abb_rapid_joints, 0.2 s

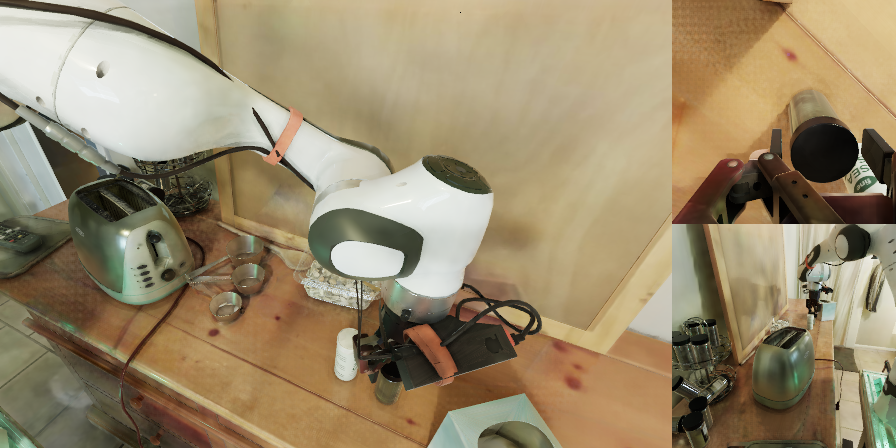R joints -27 33 -32 -94 20 120 -111, 399 -544 71, 0 1 -100, -71 70 1, 61. Camera 95 -571 544, 74 34 -58, 46 -89 6
MoveAbsJ [-27.2,33.1,-32.1,-93.9,20.3,120.2,-110.5], vmax, fine, tool0;
g_MoveTo 60.7;

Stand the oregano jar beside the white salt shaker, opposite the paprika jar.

MoveAbsJ [-27.4,33.0,-32.2,-93.4,20.1,119.6,-110.4], vmax, fine, tool0;
g_MoveTo 60.9;
